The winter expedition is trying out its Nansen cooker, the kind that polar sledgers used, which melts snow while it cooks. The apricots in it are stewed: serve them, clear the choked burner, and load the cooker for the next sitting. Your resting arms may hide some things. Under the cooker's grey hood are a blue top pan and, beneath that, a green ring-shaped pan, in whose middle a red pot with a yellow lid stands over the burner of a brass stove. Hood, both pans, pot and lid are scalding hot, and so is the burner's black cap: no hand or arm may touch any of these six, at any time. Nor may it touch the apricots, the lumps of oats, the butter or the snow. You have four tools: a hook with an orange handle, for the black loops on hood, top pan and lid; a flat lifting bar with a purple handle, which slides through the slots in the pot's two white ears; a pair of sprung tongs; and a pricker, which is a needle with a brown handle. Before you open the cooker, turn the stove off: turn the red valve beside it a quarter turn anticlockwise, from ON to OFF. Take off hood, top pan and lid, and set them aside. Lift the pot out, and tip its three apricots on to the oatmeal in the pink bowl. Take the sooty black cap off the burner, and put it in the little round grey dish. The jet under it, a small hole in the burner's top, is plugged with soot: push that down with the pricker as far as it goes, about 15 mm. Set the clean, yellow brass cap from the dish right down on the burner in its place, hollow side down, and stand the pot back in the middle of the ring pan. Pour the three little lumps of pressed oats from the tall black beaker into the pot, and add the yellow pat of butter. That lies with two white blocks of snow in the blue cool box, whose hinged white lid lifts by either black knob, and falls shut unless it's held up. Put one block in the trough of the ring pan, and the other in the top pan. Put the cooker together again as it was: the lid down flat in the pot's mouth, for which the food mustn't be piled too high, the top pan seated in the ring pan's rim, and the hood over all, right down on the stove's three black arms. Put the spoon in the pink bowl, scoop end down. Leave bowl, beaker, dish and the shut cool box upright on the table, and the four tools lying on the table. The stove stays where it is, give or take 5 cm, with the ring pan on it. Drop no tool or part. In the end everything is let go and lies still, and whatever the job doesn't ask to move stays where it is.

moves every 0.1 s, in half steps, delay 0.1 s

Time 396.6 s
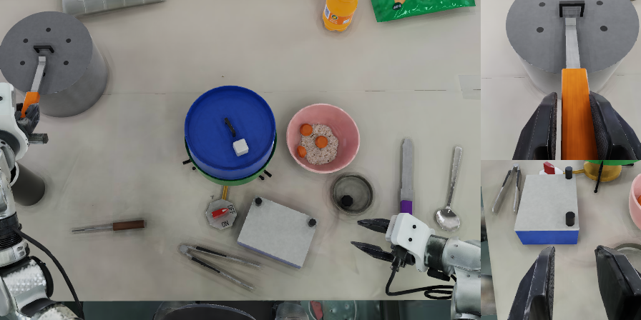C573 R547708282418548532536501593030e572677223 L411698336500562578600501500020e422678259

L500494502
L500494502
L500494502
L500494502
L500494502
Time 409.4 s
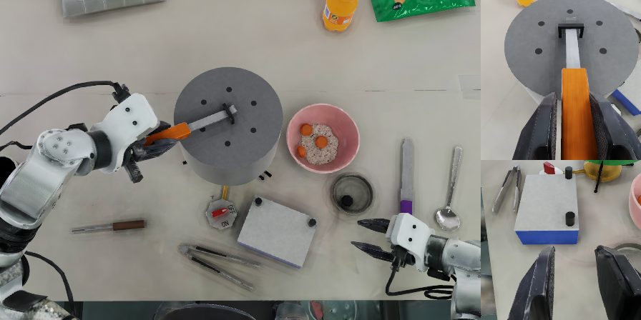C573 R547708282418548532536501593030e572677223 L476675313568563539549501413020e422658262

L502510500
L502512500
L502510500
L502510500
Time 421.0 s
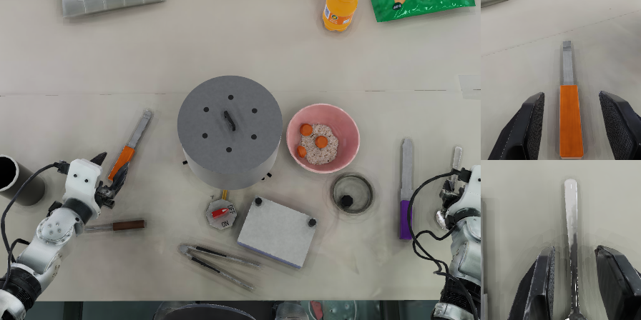C573 R599728308521567571596500471030e567683238 L444720318537540584591502459039e415678242

R503516506
R503516506
R500514504
R500508502
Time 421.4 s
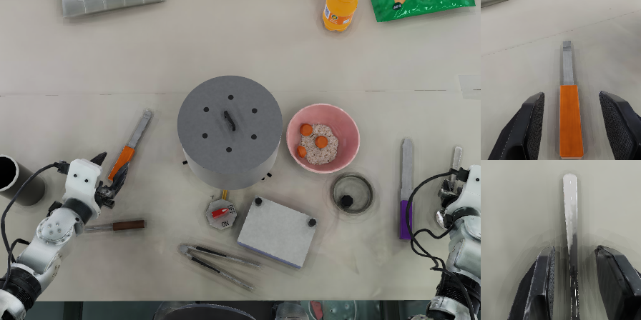C573 R600731309522567571596500471030e566684241 L444720318537540584591502459039e415678242

R500504502
R498506500498498500471
R498504500498498500471
R498504498498500500485
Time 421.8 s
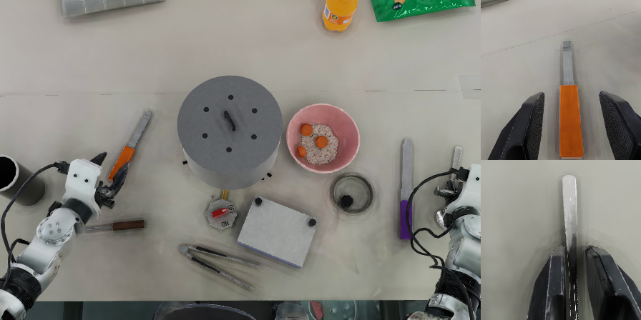C573 R600731309522567571596500471011e566684242 L444720318537540584591502459039e415678242

R498504498498500500494
R496504498498500500494
R496504498500498500494
R498504498
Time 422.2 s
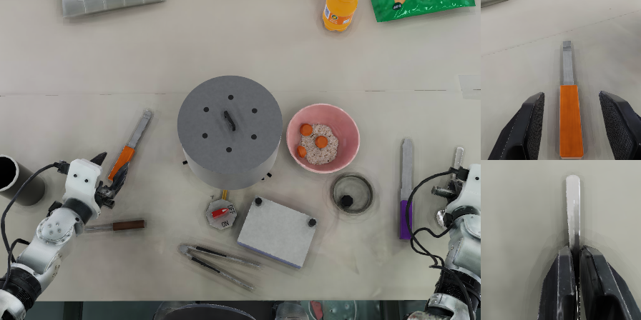C573 R600731309522567571596499471007e566684242 L444720318537540584591502459039e415678242

R498504498
R500504498
R500504498
R500504496
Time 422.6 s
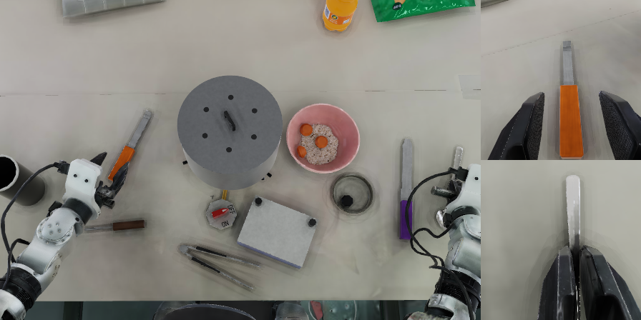C573 R600731310522566572596499472007e566684241 L444720318537540584591502459039e415678242

R500504498
R500504498
R500502498
R492472503
R483440510500496500494
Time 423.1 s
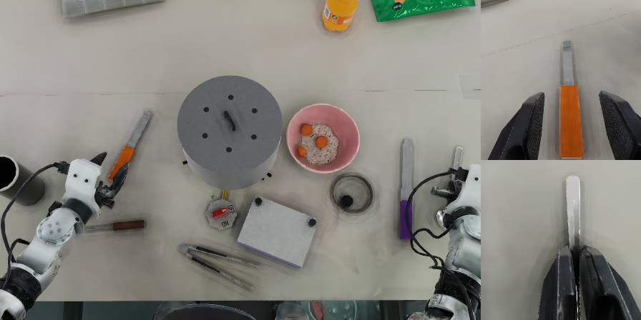C573 R600731309522567571596499472007e566684241 L444720318537540584591502459039e415678242

R461436530506488501494
R447438552516482500494
R436452559520480500494
R451462548516484500494
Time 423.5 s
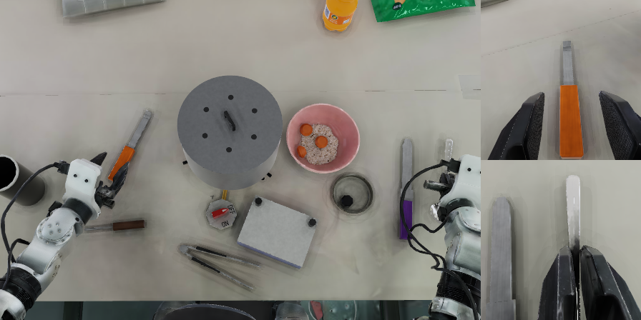C573 R593725313516567573598500479007e567683240 L444720318537540584591502459039e415678242

R449462546516484498494
R443458546518484498494
R429456552520480500494
R448460542518484500494
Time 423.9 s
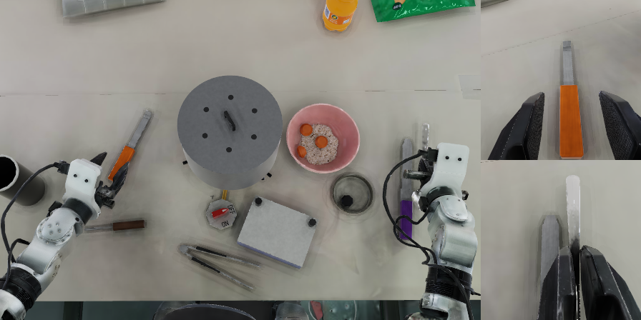C573 R583723319508563577599501489007e566684241 L444720318537540584591502459039e415678242

R448456538518484500494
R440452541520484498494
R427446546522480500494
R446452538518486500494
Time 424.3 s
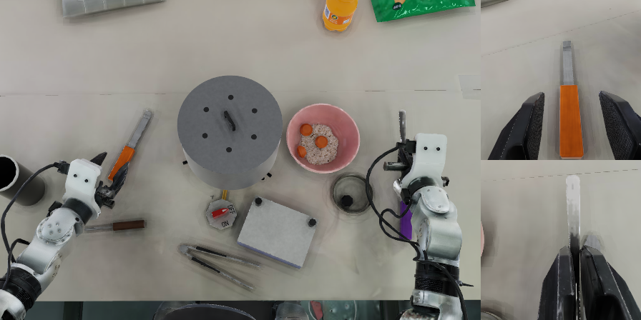C573 R572720324500558581600502498007e564686243 L444720318537540584591502459039e415678242

R446450536518484500494
R438446537520482500494
R426442540522480500494
R445450532520486498494
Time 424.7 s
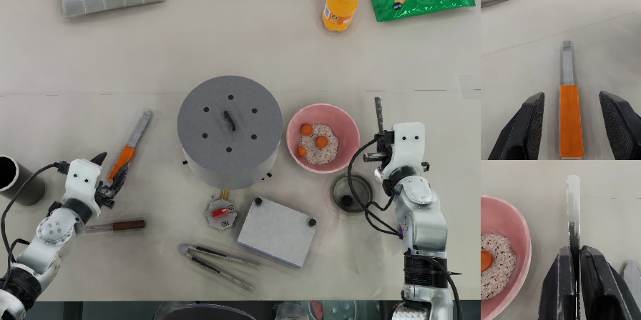C573 R562716329491553584600503509007e562686245 L444720318537540584591502459039e415678242

R443450530520486498494
R437450533522482500494
R423444536524478499494
R445452530520484500494
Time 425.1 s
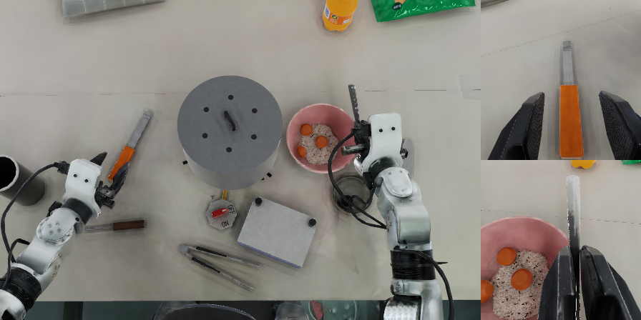C573 R551712333482547587598503518007e560687248 L444720318537540584591502459039e415678242

R442462526520484500494
R433466527522484502494
R427468530522482502494
R448470526520488500494
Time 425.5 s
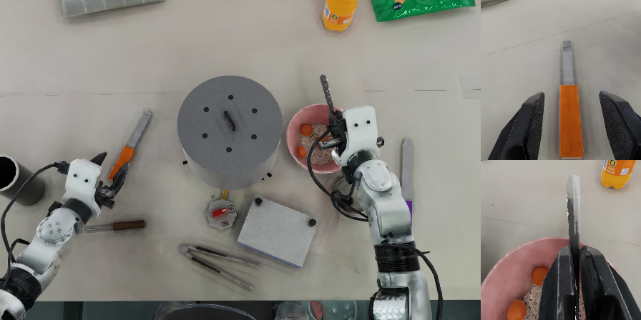C573 R539710336473540587596502529007e557689251 L444720318537540584591502459039e415678242

R470488519516492498494
R482500516514494500494
R487504513512496501494
R493498511510498499494
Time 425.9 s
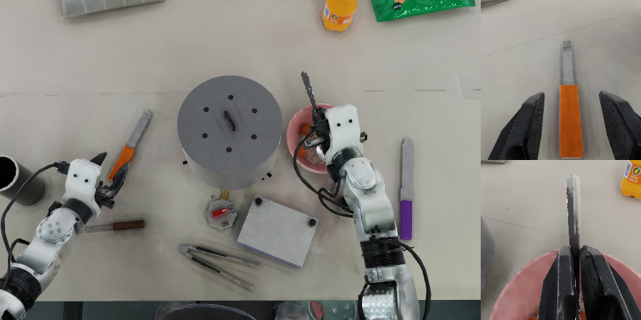C573 R533712338469536588594501533007e554691252 L444720318537540584591502459039e415678242

R495494511510498499494
R495492511510498501494
R497494508508498501494
R499492508508500499494
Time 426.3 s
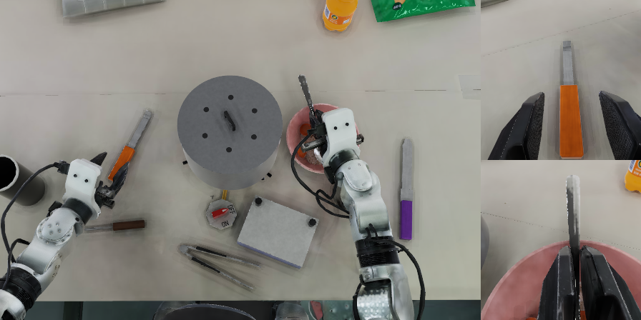C573 R533716338468536588594501534007e552692252 L444720318537540584591502459039e415678242

R497492508508500499494
R495494511510498501494
R497490510510498501494
R497484510508498499494
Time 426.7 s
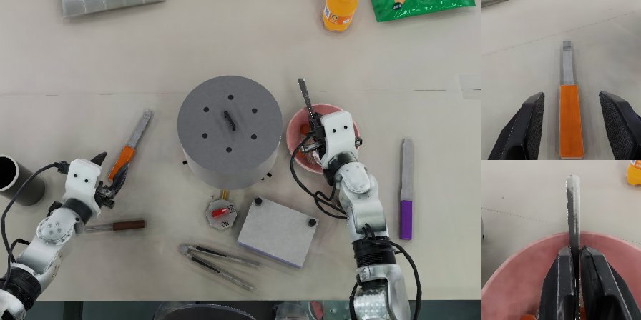C573 R533719338468536588594501533007e551693252 L444720318537540584591502459039e415678242

R497478508508498499494
R495478509508498499494
R495478509508498499494
R495478509508498499494
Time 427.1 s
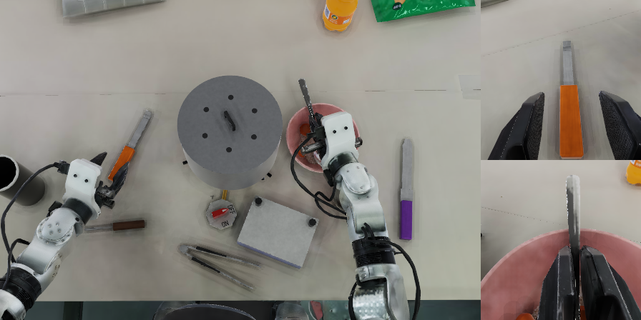C573 R533719338468535588594501534007e551693252 L444720318537540584591502459039e415678242

R497480508506500501494
R497484506
R498488504
R498490502
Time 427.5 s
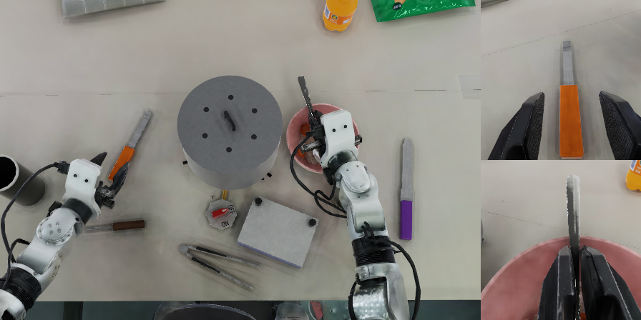C573 R533718339468534589594500534007e551692253 L444720318537540584591502459039e415678242

R500494502
hold
hold
hold
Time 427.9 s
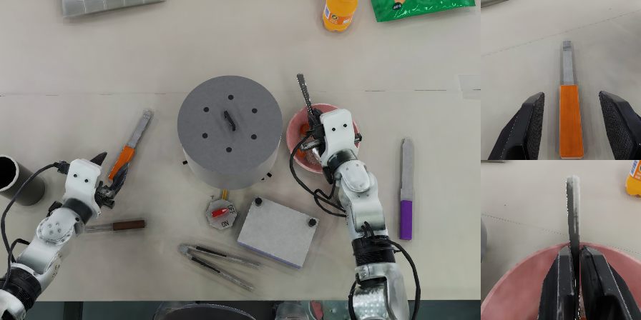C573 R532716339468532589594500534007e551692253 L444720318537540584591502459039e415678242

hold
R502502500500500500520
R500502500500500500520
R500500500500500500514
hold
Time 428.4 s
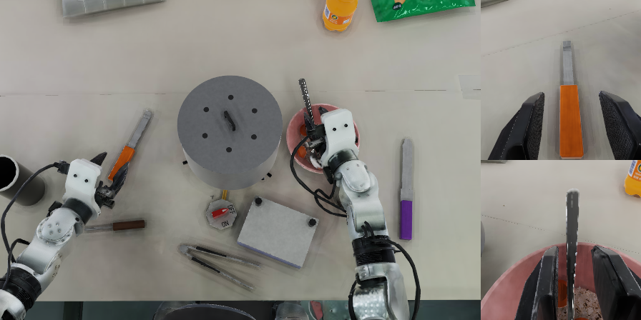C573 R533716339468532589594500534025e551692253 L444720318537540584591502459039e415678242

hold
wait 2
R501478494
R505454487
R510434465
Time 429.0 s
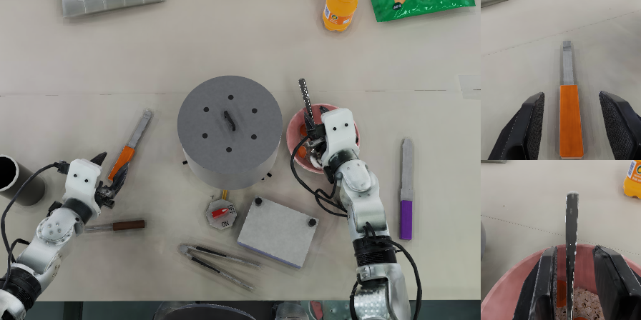C573 R533714339468533589594499534026e552692252 L444720318537540584591502459039e415678242

R516430446
R511446451
R502464466
R504482479
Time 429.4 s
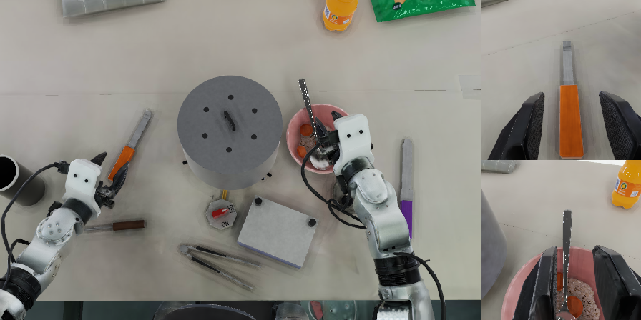C573 R536704332468533589594499534026e559690246 L444720318537540584591502459039e415678242

R508490483
R510492485
R510492485
R510492485
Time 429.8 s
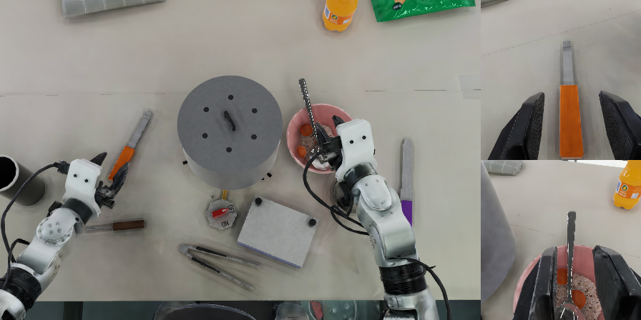C573 R536702329467532589594499535026e561690244 L444720318537540584591502459039e415678242

R509494487
R507498493
R508500497
R508502497
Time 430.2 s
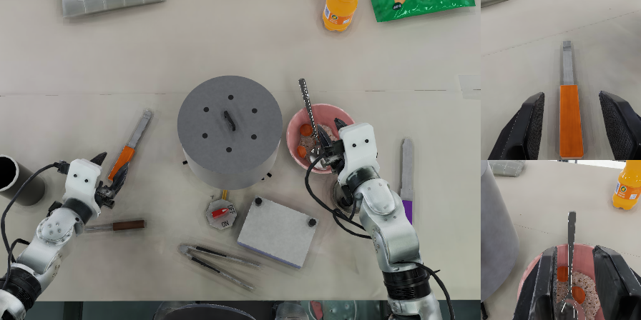C573 R536700327467532589594499535026e562690243 L444720318537540584591502459039e415678242

R508502497
R508502497
R504502500
hold
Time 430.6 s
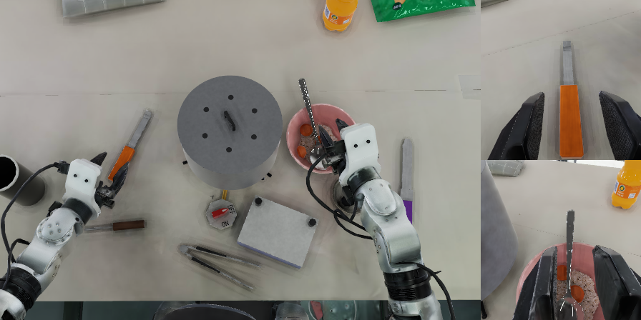C573 R537701327467532589594500534026e562689242 L444720318537540584591502459039e415678242

hold
hold
hold
hold
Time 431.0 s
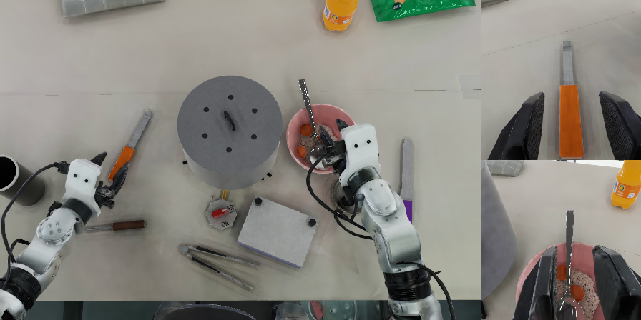C573 R537701327468532589594500534026e562689242 L444720318537540584591502459039e415678242

hold
hold
hold
hold
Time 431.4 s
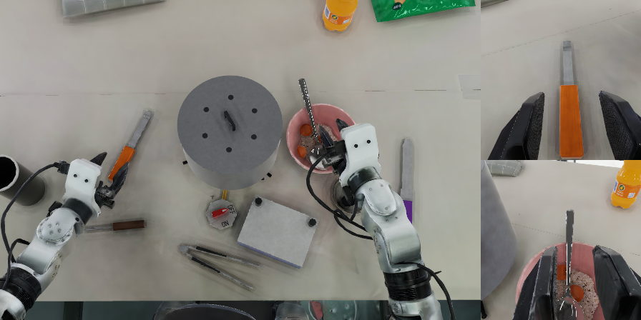C573 R537701327468532589594500534026e562690242 L444720318537540584591502459039e415678242

hold
hold
hold
hold
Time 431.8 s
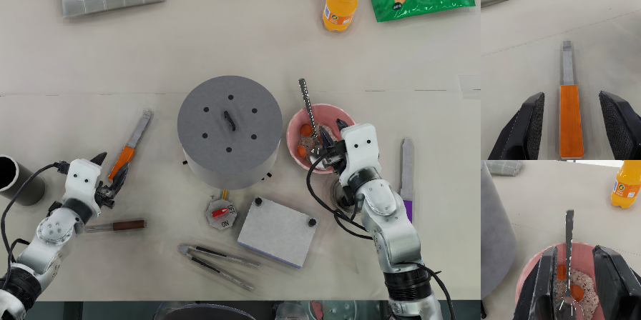C573 R537701327468532589594500534026e562690242 L444720318537540584591502459039e415678242

done
